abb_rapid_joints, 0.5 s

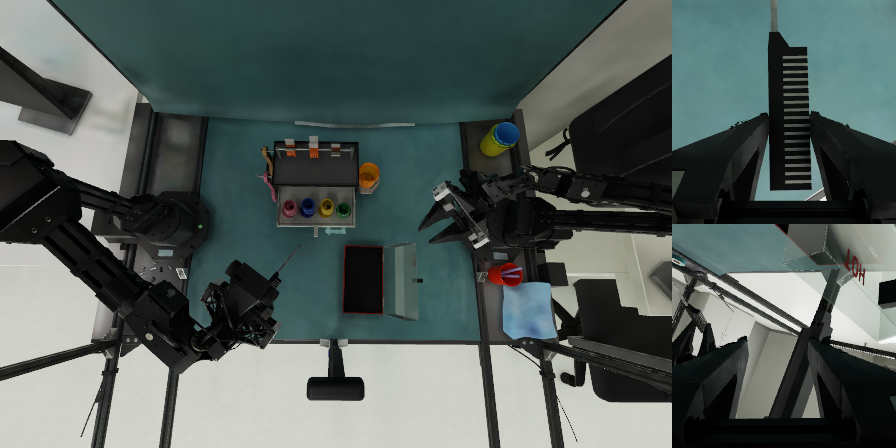R joints -17 -45 60 55 48 77, -52 -208 209, -42 69 -59, -63 -69 -36, 34. L joints -44 2 10 22 82 -103, -191 158 192, 31 -22 -93, -58 -81 0, 23. Camera -154 5 783, 21 -1 -98, 1 -100 1
T_ROB_R: MoveAbsJ [-17.2,-45.2,60.1,54.8,48.0,76.8], vmax, fine, tool0;
T_ROB_R: g_MoveTo 34.4;
T_ROB_L: MoveAbsJ [-44.0,2.5,10.0,22.3,81.7,-102.5], vmax, fine, tool0;
T_ROB_L: g_MoveTo 23.2;

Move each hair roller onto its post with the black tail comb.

T_ROB_R: g_MoveTo 34.2;
T_ROB_L: MoveAbsJ [-48.9,11.6,17.5,33.1,74.3,-118.5], vmax, fine, tool0;
T_ROB_L: g_MoveTo 0.0;
